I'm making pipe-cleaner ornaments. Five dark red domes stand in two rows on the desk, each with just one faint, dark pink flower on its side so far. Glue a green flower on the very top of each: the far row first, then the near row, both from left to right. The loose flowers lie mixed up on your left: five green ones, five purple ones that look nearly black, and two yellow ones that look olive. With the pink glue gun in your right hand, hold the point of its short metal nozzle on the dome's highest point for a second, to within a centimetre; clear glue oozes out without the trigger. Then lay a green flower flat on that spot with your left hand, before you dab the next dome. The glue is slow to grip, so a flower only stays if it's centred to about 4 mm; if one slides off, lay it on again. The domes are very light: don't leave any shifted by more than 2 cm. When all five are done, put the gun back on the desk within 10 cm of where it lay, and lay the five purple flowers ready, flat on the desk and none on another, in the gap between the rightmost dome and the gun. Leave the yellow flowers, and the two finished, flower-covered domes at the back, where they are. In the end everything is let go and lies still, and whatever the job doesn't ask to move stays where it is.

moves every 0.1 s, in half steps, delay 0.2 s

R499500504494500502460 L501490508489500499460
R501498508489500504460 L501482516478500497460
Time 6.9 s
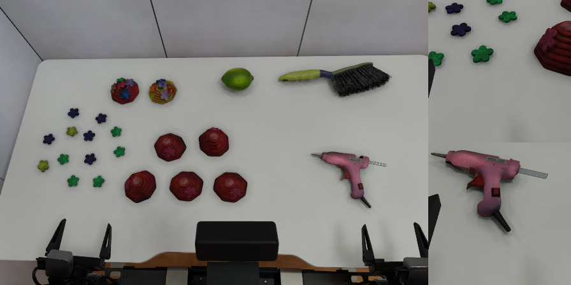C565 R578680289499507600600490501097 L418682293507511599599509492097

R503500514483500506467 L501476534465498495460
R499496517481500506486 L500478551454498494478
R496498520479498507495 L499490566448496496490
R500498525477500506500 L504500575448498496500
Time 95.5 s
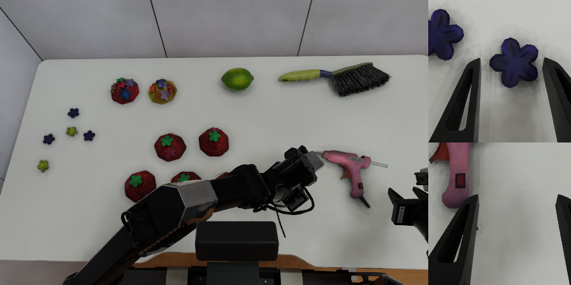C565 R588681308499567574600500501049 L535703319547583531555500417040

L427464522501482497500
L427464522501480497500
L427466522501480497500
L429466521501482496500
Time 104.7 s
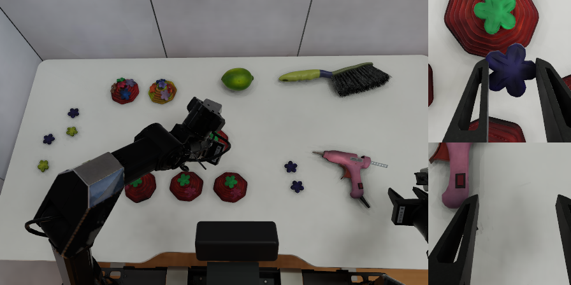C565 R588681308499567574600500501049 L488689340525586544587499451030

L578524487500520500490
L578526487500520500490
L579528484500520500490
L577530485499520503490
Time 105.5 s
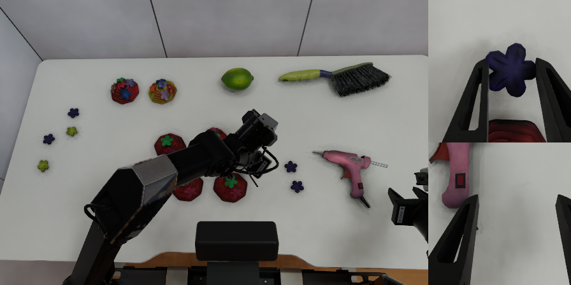C565 R588681308499567574600500501049 L515697335535586537572500431030

L528526495500510500490
L525522494500508500490
L520516498502506499490
L518512498502506499490
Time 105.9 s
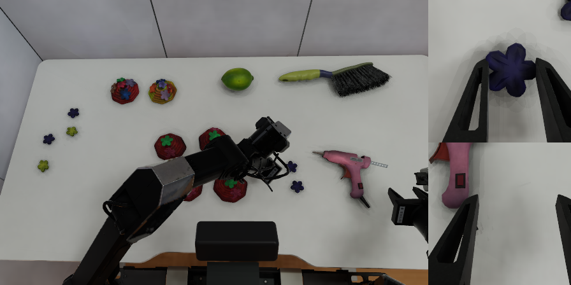C565 R588681308499567574600500501049 L520703334536587533568500427030

L512506498
L508506499
L508506499501504497490
L508510499
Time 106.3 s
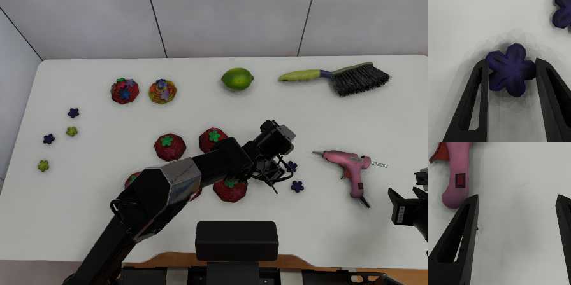C565 R588681308499567574600500501049 L522705334537587533566500425030

L506512498500506500490
L504508499
L503502501502502499514
L503500501501500497510
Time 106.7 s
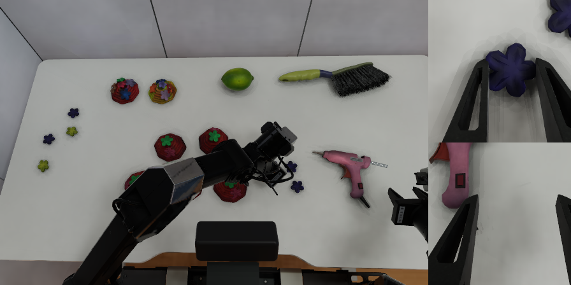C565 R588681308499567574600500501049 L523707333538587532564500423030

L500498500500500500507
hold
hold
hold
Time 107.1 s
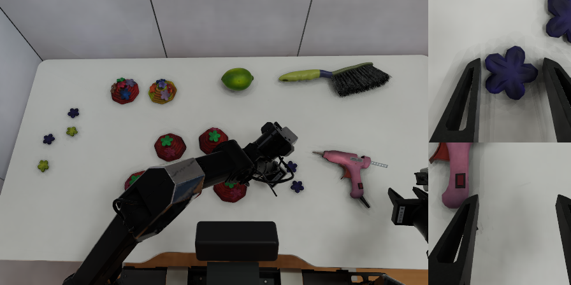C565 R588681308499567574600500501049 L524707334539586532564500423040

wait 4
L502486499
L502472499
L487454506501494497500
L470442512501488497500
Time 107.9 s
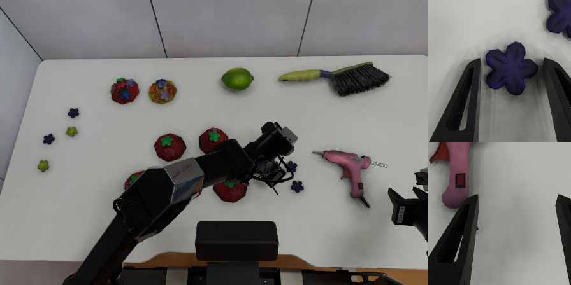C565 R588681308499567574600500501049 L524706333538587532564500423040

L451440518501484497500
L441442524503482497500
L432450525503482497500
L429456521503482497500
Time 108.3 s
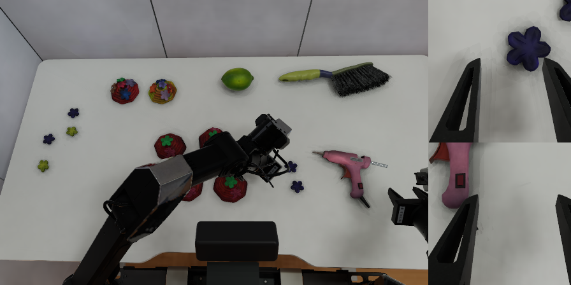C565 R588681308499567574600500501049 L516698336535587535570500429040

L428460524503482497500
L426464525503482497500
L426468525503482497500
L426472525503482497500
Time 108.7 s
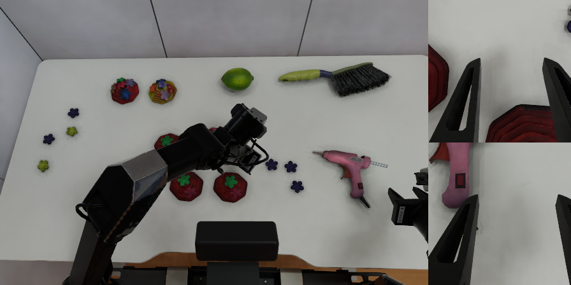C565 R588681308499567574600500501049 L503693340530587538578500437040

L426476525503482497500
L424480525503482497500
L423484523501482497500
L423486523501482497500
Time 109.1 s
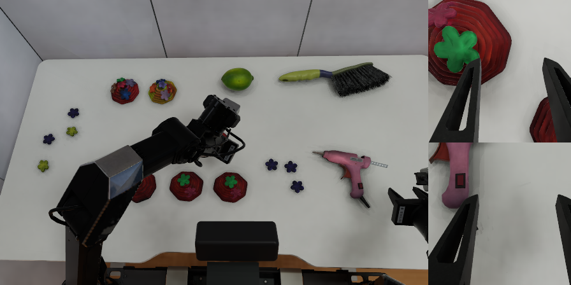C565 R588681308499567574600500501049 L489691344526587542585501447040

L425488523503484497500
L425490523504484499500
L423490523502482499500
L425490523501482497500
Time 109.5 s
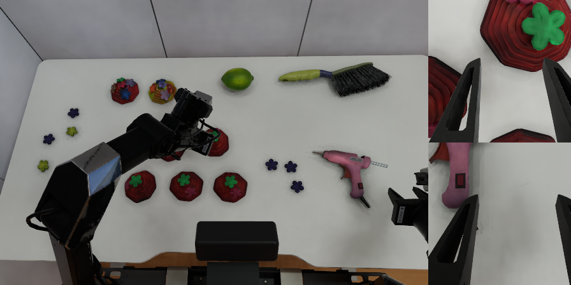C565 R588681308499567574600500501049 L475691349521587544590500456040

L425490523501482497500
L423492523504482499500
L425492523504482499500
L425494523502482499500
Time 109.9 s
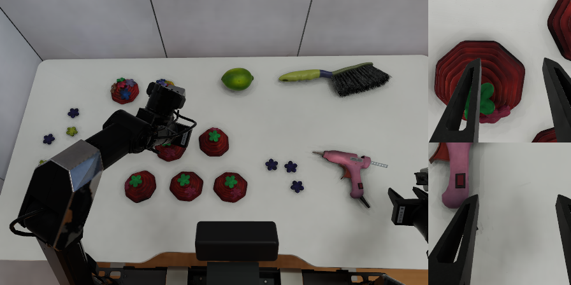C565 R588681308499567574600500501049 L461690353516587547594500467040

L425494523502484499500
L423494523502484499500
L423496523502482499500
L425498523502482499500
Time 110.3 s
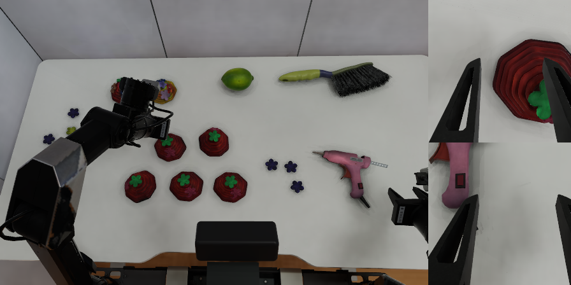C565 R588681308499567574600500501049 L447690357511587548597500477040

L425500523502482499500
L425502523500482500500
L425504523500482500500
L425506523500482500500
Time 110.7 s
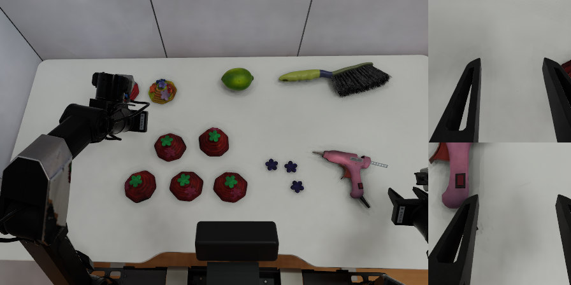C565 R588681308499567574600500501049 L433690361505587550599500489040

L425508523500484500500
L424508525500484500500
L424510525500482500500
L425512523500482500500
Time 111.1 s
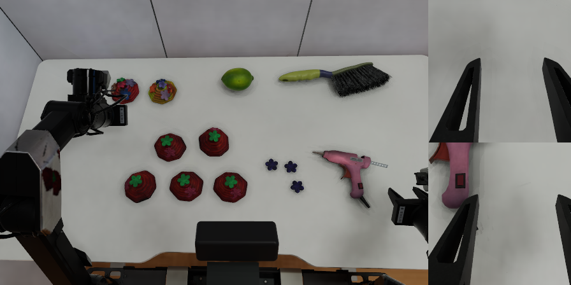C565 R588681308499567574600500501049 L419691365500587550600500500040

L425514523500482500500
L425512523500482500500
L425514523500484500500
L430514523500484500500
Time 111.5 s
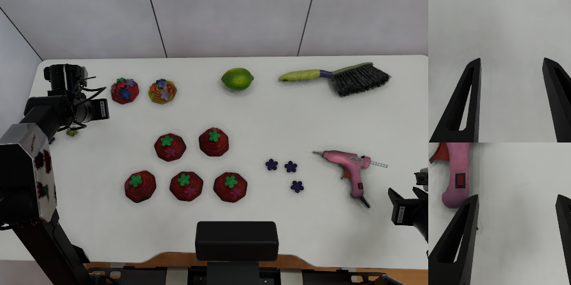C565 R588681308499567574600500501049 L405693370494586550599500512040

L453512516498488501500
L462514513498492501500
L463514510499492498500
L461512511499490498500
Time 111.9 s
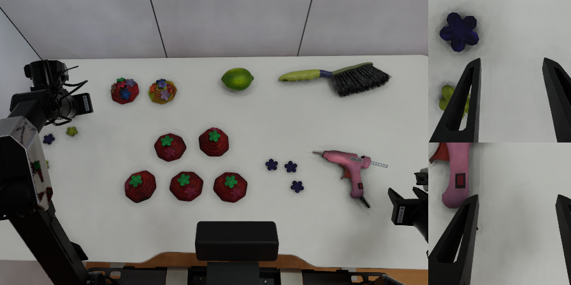C565 R588681308499567574600500501049 L395694373490586550598500519040

L467510509500492500500
L481506506
L485508505500496500500
L485508507
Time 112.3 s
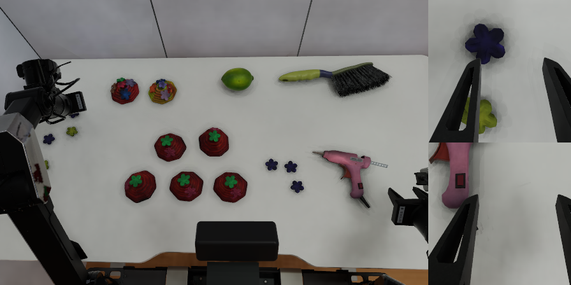C565 R588681308499567574600500501049 L389696374488587549597500524040

L485510505500496500500
L485510505
L485508505500496500500
L485508505500494500500
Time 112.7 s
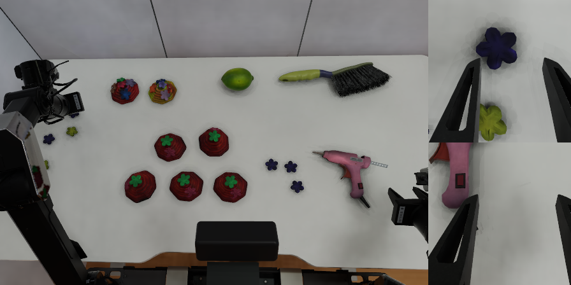C565 R588681308499567574600500501049 L387698375487587548597500525040

L491504503
L497502503
hold
hold
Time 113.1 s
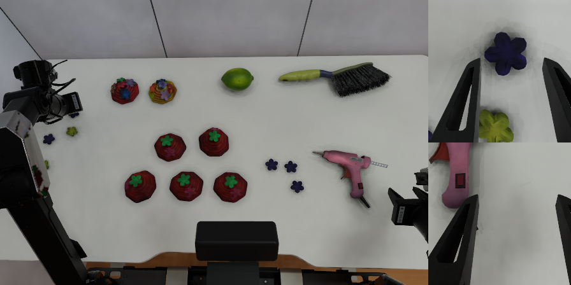C565 R588681308499567574600500501049 L386699375487587547596500528040

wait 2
L497516503
L495534504503496501500
L496546499
L499548496
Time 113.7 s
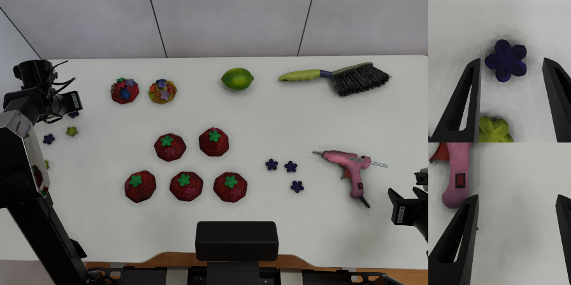C565 R588681308499567574600500501049 L385700377485586549596500529040

L501536497
L501528497
L501516497497500499470
L499508498497500499470
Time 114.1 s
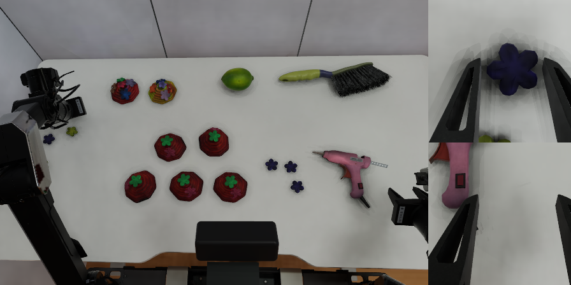C565 R588681308499567574600500501049 L385707377485586549596500530040

L501506497497500499480
L503506497497500499480
L503508497497500499480
L501492496
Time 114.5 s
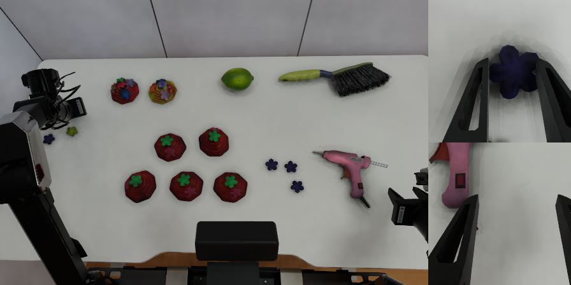C565 R588681308499567574600500501049 L384707377484586549595500530030

L501474497
L533452485500510500490
L562434477504520501490
L579434472506524500490
L577444470507520502490
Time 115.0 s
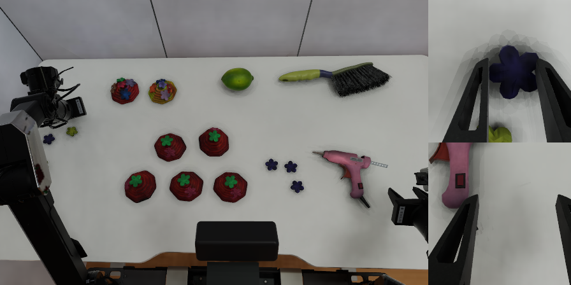C565 R588681308499567574600500501049 L389703374488588547597500525030

L572458470504518501490
L572464470504520501490
L572464470504520501490
L572466468504518501490
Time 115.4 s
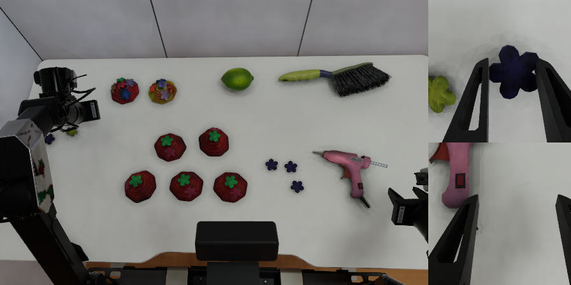C565 R588681308499567574600500501049 L403697368494587549599500512030

L572466468504518501490
L573468467504520501490
L572468468504520501490
L572472468504518501490
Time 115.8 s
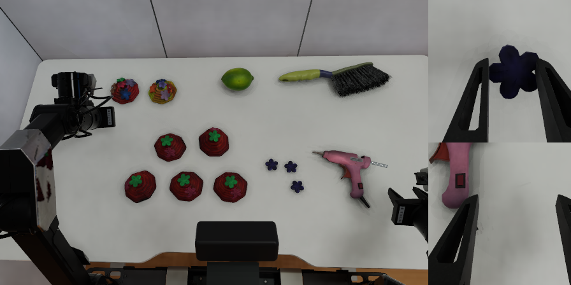C565 R588681308499567574600500501049 L417693363500587549600500500030

L572474468504518499490
L573476467502518499490
L573478467502518499490
L575480467504520501490
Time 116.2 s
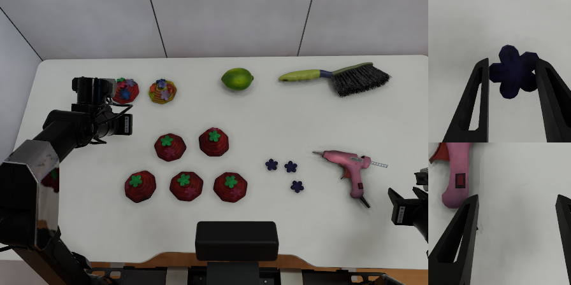C565 R588681308499567574600500501049 L430690357506587549599500489030

L573484465504520501490
L573486465502520499490
L573488467502518499490
L572490468502518499490
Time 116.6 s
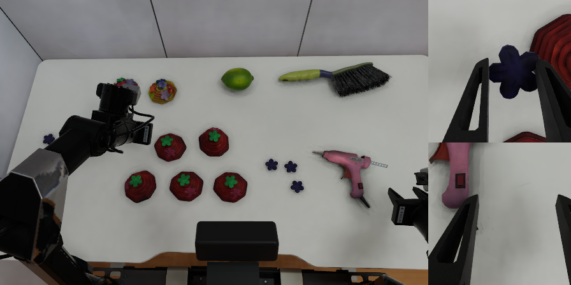C565 R588681308499567574600500501049 L444688351512587548597500476030

L573492467502520499490
L573494467502520499490
L573494467502518499490
L573494467502518499490
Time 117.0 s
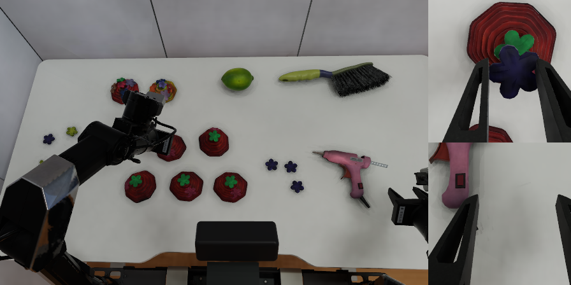C565 R588681308499567574600500501049 L458688345517587547594500465030

L575496467502520499490
L573498467502520499490
L573498467500520500490
L574498469500518500490
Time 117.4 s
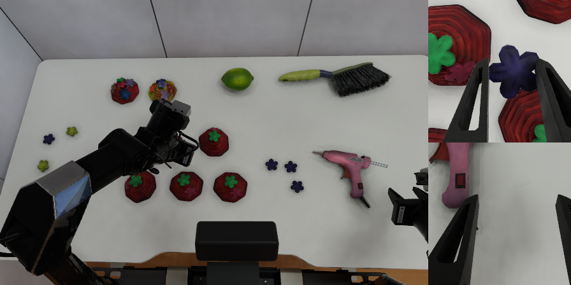C565 R588681308499567574600500501049 L471687338523586545589500454030

L574500469500518500490
L575502467500518500490
L573502467500518500490
L575506467500520500490
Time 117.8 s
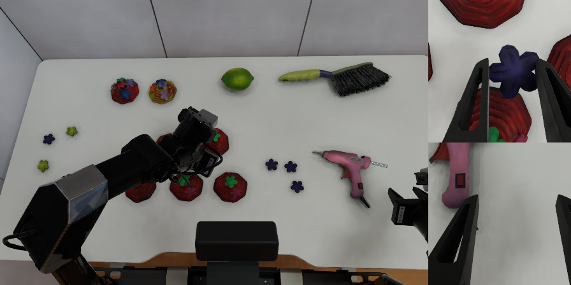C565 R588681308499567574600500501049 L485687332528586542583500444030

L574508469500520500490
L573514467500518500490
L572518468500518500490
L572522468501518502490
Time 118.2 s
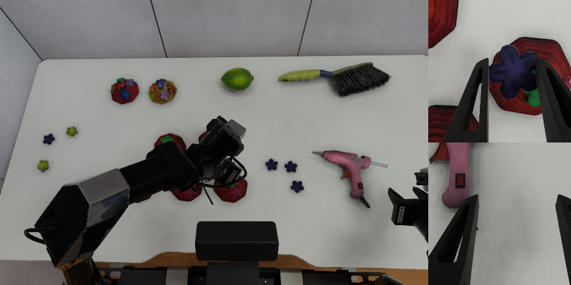C565 R588681308499567574600500501049 L499688326534586538575499434030

L572526470501518502490
L572532470500520500490
L568538469500520500490
L562542471501518502490
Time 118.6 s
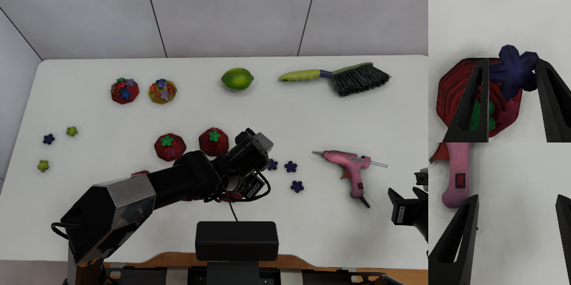C565 R588681308499567574600500501049 L511691320537586534567500426030

L556542473499516503490
L542534482498512501490
L530532488500510500490
L523528492500508500490
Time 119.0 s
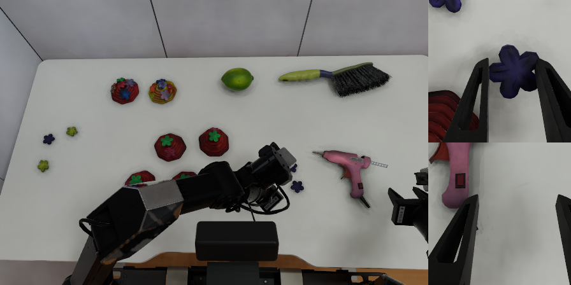C565 R588681308499567574600500501049 L521698316540587530559500420030

L520526491500508500490
L516524491500506500490
L514518491500506500490
L509510495
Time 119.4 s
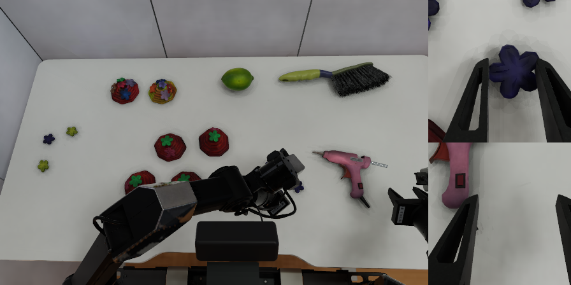C565 R588681308499567574600500501049 L525703315542586528556500417030

L506508498
L504510499501504497490
L506510498
L503514497500504500490
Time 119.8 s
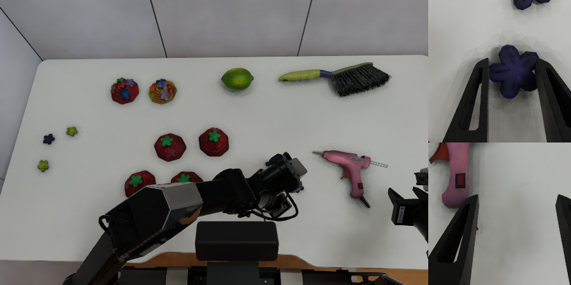C565 R588681308499567574600500501049 L526705314542586527554500416030

L502508499
L502504499500502500514
L502500499502500499510
L500500500502500499508
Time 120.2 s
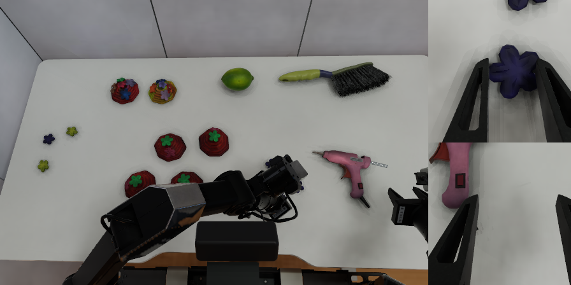C565 R588681308499567574600500501049 L527707314543587526552500415031

hold
hold
hold
hold
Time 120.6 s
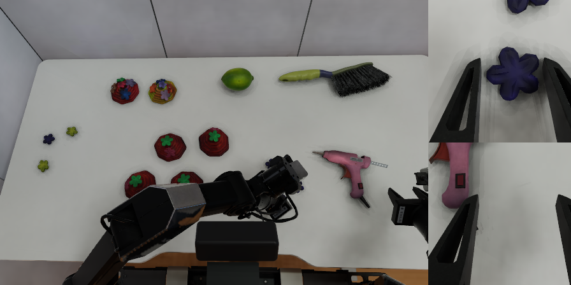C565 R588681308499567574600500501049 L527707314543586527553500415039

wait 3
L502484499
L502470499
L485452505499496498500
L472438511501490497500
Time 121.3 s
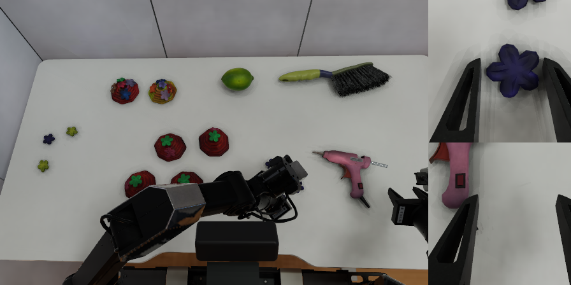C565 R588681308499567574600500501049 L526706313542587526552500415039

L453434516501486497500
L444436523503484495500
L434444524503484495500
L432450523501484496500
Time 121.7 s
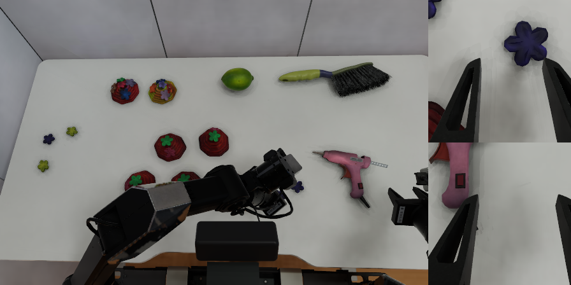C565 R588681308499567574600500501049 L519697315540587529558501418039

L429454521501484496500
L427456522503484495500
L425462523503484497500
L423464523503484497500
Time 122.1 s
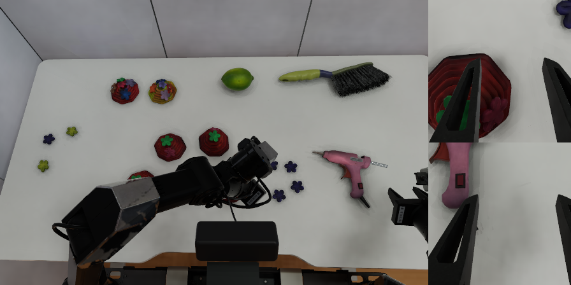C565 R588681308499567574600500501049 L506692319537587532565500424039

L423470523501484497500
L423476521501484496500
L423480521501484496500
L421484522501484497500
